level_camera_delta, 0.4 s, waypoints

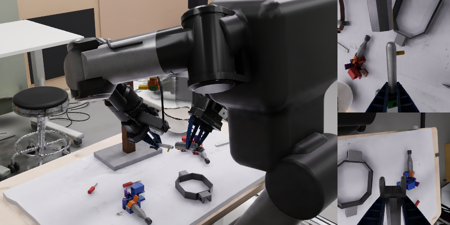R 65 615 1181, -41 77 -48, -65 -62 -43, 22. L -36 646 1263, 52 81 26, -51 54 -67, 11. Camera 768, 0 40 92, 100 0 0

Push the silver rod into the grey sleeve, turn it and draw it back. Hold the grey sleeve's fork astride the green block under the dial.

R500500500500500500478 L509494500499498496489
